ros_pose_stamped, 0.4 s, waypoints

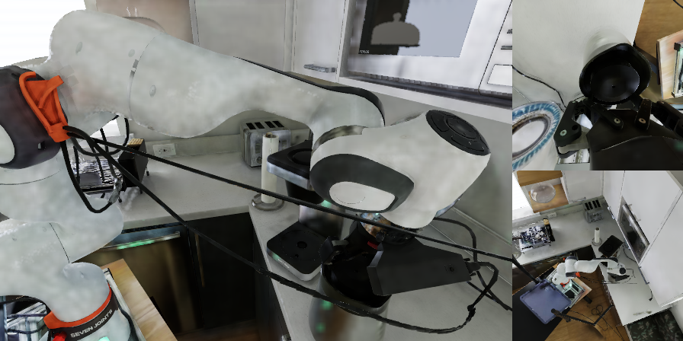R 420 -425 203, 20 31 -93, -83 56 1, 86. Camera 26 -571 601, 61 66 -44, 72 -69 -2
pose: {position: {x: 0.4201, y: -0.4253, z: 0.2026}, orientation: {x: -0.461, y: 0.868, z: 0.091, w: 0.163}}
gripper: {position: 0.0856}

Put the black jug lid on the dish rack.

pose: {position: {x: 0.4230, y: -0.4255, z: 0.2029}, orientation: {x: -0.462, y: 0.866, z: 0.091, w: 0.167}}
gripper: {position: 0.0466}
